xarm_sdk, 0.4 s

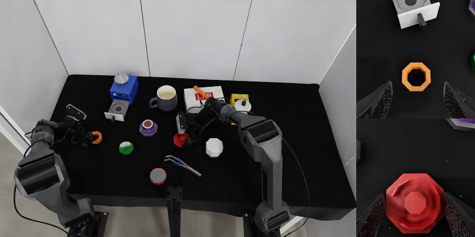R 333 -23 16, -9 52 -85, 98 18 0, 68. L 306 343 78, 49 -29 -82, -50 -87 0, 62. Camera -243 -19 961, 58 1 -81, 2 -100 0
right.set_servo_cartesian([332.7, -23.5, 16.1, -180.0, -32.1, 100.1])
right.set_gripper_position(580)
left.set_servo_cartesian([306.2, 343.0, 78.4, 179.8, -34.7, -29.8])
left.set_gripper_position(526)

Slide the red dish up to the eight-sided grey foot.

right.set_servo_cartesian([334.9, -20.3, 33.3, -180.3, -32.1, 96.9])
right.set_gripper_position(495)
left.set_servo_cartesian([306.0, 342.9, 78.3, 179.8, -34.7, -29.8])
left.set_gripper_position(530)
